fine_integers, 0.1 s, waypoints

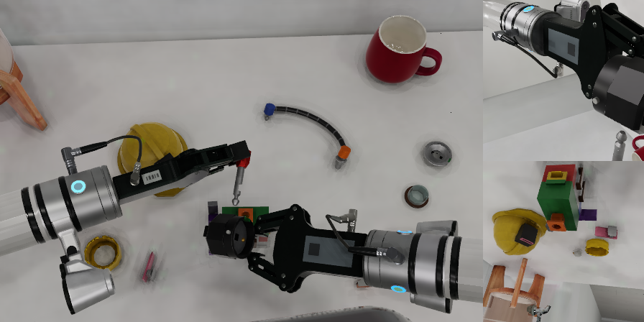R 266 -5 206, 34 86 -39, -94 29 -18, 18. L 353 -5 253, 27 -96 -12, 24 18 -95, 14. Camera 98 21 775, 43 -5 -90, -12 -99 0
26587,-498,20591,-13020,15639,6455,1805,35321,-510,25318,83,21129,-18031,1419

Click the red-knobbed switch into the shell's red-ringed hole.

26567,-492,20643,-13003,15631,6448,452,34834,-427,25211,37,21161,-18038,0
